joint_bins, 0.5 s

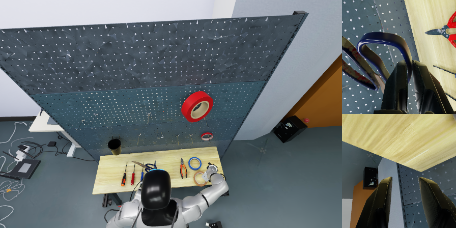R joints -68 -72 107 18 -27 13 19, 301 -354 106, 48 -33 -81, 69 71 12, 30. L joints -1 38 -38 -20 76 24 -10, 257 99 126, 88 -25 -40, -34 25 -91, 7. Camera -91 -58 1198, 63 0 -77, -1 -100 -1

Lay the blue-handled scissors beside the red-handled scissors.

128 128 128 128 128 128 128 95 101 136 100 136 172 112 70 0
